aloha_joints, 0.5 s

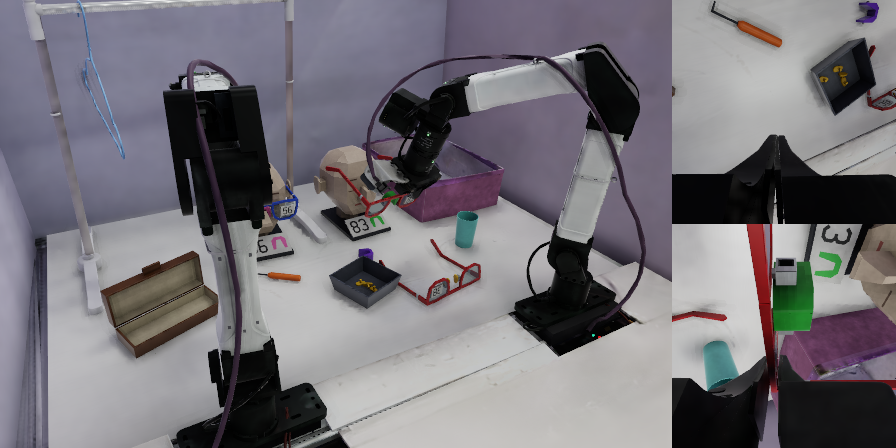R joints 36 88 69 -49 9 -66, 306 -155 153, 38 9 -92, 91 16 39, 4. L joints -10 86 80 -60 21 -10, 299 186 201, 30 -42 -86, -15 -91 40, 0. Camera -466 417 610, 78 -39 -49, -45 -89 1
[-0.177, 1.509, 1.392, -1.041, 0.362, -0.168, 0.00, 0.634, 1.540, 1.207, -0.862, 0.159, -1.150, 0.04]

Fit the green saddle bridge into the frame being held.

[-0.170, 1.500, 1.407, -1.027, 0.334, -0.190, 0.00, 0.572, 1.683, 1.348, -0.959, 0.221, -1.092, 0.00]
